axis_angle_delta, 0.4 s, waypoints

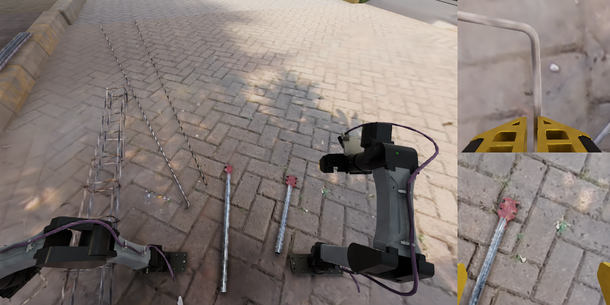R 274 -358 304, 50 -2 -86, -1 -100 2, 93. L -50 678 152, 20 31 -93, 86 -50 2, 3. Camera -114 43 853, 63 0 -78, 1 -100 0

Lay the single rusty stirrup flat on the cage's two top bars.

right position: 0.0 0.0 0.0
left position: 4.5 -4.3 3.7; rotation: 0.06 0.02 1.00 22.7; gripper: 0.0
